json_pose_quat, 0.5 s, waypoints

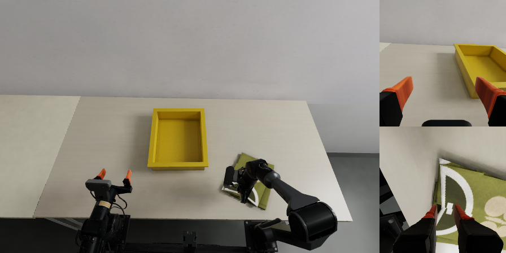R 177 -228 70, 0 5 -100, 98 -22 -1, 29. L 178 298 173, 97 -3 -23, -2 -100 7, 100. Camera -138 0 996, 56 1 -83, 5 -100 2
{"right": {"position": [0.177, -0.228, 0.070], "rotation": [0.020, -0.780, -0.626, -0.016], "gripper": 0.029}, "left": {"position": [0.178, 0.298, 0.173], "rotation": [0.031, 0.784, 0.014, 0.620], "gripper": 0.100}}

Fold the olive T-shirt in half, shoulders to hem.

{"right": {"position": [0.175, -0.222, 0.038], "rotation": [0.022, -0.779, -0.626, -0.011], "gripper": 0.028}}
